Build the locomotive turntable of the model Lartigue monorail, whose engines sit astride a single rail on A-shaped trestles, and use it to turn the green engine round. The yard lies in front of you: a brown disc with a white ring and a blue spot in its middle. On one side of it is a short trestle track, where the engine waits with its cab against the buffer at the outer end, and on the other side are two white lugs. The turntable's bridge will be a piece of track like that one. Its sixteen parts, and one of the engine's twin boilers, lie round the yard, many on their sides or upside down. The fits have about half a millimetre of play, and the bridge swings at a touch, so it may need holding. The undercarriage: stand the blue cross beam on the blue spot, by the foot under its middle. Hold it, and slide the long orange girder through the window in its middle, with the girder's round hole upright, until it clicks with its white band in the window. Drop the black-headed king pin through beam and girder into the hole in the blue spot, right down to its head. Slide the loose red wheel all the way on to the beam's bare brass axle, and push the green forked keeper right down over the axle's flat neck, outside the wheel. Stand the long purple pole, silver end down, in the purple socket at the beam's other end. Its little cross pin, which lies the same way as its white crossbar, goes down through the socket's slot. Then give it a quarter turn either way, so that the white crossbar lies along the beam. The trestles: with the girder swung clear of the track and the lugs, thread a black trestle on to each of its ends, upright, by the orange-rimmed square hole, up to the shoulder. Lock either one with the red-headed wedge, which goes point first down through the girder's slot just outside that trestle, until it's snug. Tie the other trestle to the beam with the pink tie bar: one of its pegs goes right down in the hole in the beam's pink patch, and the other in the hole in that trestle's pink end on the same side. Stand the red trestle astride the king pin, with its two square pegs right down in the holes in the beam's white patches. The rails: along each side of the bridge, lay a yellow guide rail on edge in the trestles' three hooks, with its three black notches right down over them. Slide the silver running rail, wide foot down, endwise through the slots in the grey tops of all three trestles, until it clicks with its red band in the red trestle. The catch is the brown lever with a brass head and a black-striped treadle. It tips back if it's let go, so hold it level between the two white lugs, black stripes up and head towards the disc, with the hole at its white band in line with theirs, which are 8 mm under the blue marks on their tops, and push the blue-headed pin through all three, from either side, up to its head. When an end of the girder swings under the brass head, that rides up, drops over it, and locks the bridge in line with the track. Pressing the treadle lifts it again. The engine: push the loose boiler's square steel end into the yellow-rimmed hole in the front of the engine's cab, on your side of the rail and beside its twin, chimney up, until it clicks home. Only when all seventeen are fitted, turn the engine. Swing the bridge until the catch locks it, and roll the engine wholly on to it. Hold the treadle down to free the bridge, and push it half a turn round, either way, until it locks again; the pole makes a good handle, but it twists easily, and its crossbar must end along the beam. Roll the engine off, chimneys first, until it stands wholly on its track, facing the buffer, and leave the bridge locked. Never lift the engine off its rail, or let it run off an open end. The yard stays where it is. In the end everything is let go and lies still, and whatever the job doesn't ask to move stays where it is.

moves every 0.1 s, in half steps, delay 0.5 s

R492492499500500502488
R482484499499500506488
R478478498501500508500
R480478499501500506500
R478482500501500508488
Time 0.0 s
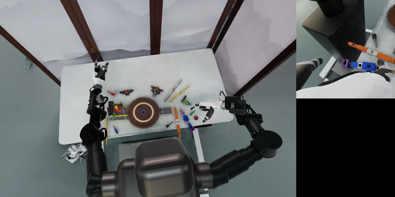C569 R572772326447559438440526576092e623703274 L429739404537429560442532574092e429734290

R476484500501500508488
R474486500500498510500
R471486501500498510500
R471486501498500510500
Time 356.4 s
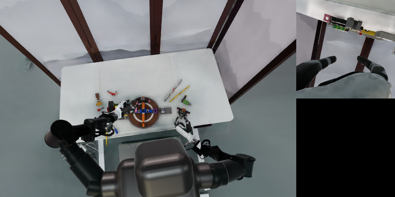C569 R552797329515517597404526511036e615745253 L482758341594494533475552581026e408688282

R497516493490510509500
R498512500492512511500
R496512499492512511500e472524463
R498510500492512511500e469524456
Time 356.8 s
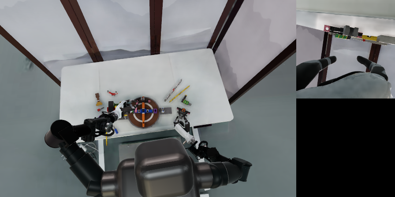C569 R552800329524526594403517520036e611749248 L482758341594494533475552581026e408688282

R492520489488512514500
R495512495490514513500
R496508499492514513500
R496506499494512511500e469516469
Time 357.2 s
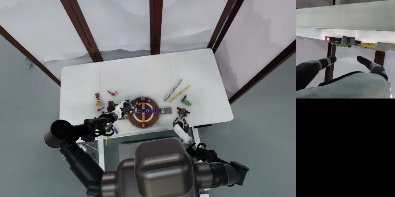C569 R552803329528534590404511526036e608753244 L482758341594494533475552581026e408688282

R498506500497506506500e469516469
R493512493495504505500
R500510500495504503500
R501508504
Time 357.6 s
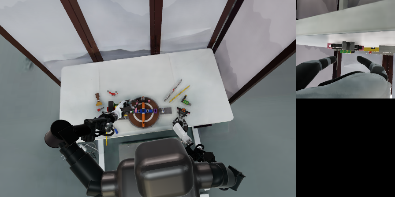C569 R552806328534543584406505535036e603756238 L482758341594494533475552581026e408688282

R501508504498504502500e480510489
R501506506499504504500e476510486
R496510499497502506500
R500508502
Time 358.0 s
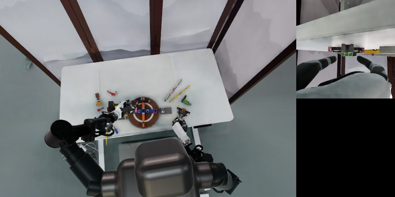C569 R552807329536546581408502539036e598759234 L482758341594494533475552581026e408688282

hold
hold
R497496504
R497498504
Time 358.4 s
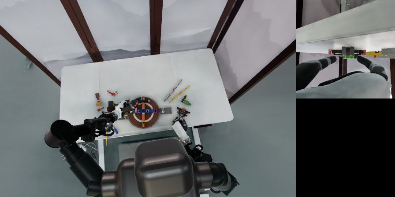C569 R552808329536548580409501541036e596760232 L482758341594494533475552581026e408688282

hold
hold
hold
hold
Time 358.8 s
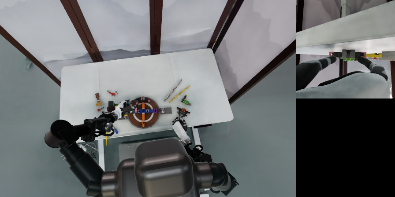C569 R553809329536549579409501541036e595760232 L482758341594494533475552581026e408688282

R502504502
R503508507
R503510509
R501506506
R501506504
R501506506e488506496
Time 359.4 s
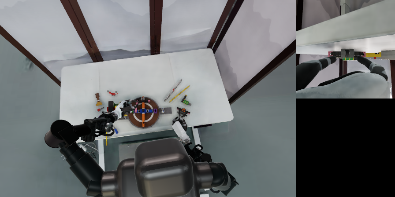C569 R552809330536549579409501541036e595760233 L482758341594494533475552581026e408688282

R501506506e487506496
R496508499
R500506500498500500490
R500504502498498500490
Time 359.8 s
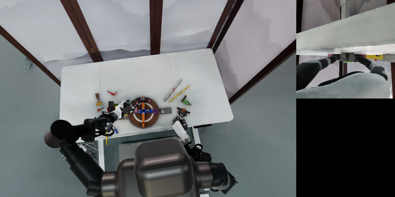C569 R553811331536549579409501541036e594761234 L482758341594494533475552581026e408688282

R500502502498498500488
R502500502500500500491
R502500502500500500477
R502500500500500500481
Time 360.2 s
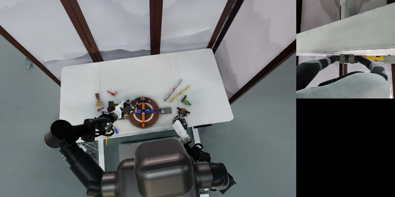C569 R553811332536549579409500542036e593762234 L482758341594494533475552581026e408688282

R502500500500500500482
R502500500500500500482
R500500500500500500482
R500496500
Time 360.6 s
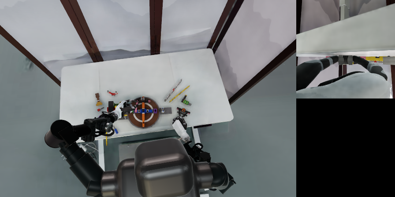C569 R553812332536549579409500541022e593762234 L482758341594494533475552581026e408688282

R500492500
R502486500
R502484498
R503490496
R503498496e493500491
Re493502493
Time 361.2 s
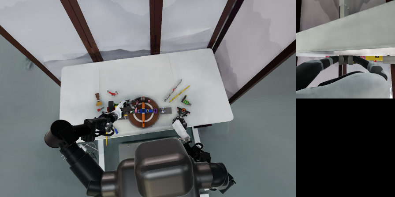C569 R553811333536549579409500541022e593762234 L482758341594494533475552581026e408688282

R495502495
R494502497
R494502497
hold
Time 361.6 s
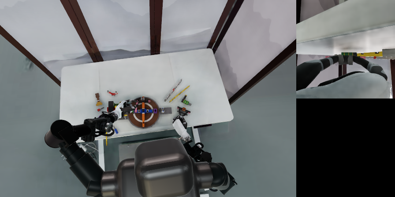C569 R553808333536549579409500541022e594761233 L482758341594494533475552581026e408688282

hold
hold
R500490500503494492490 L488498496500496500500
R500478500508488485490 L479496493500492500500
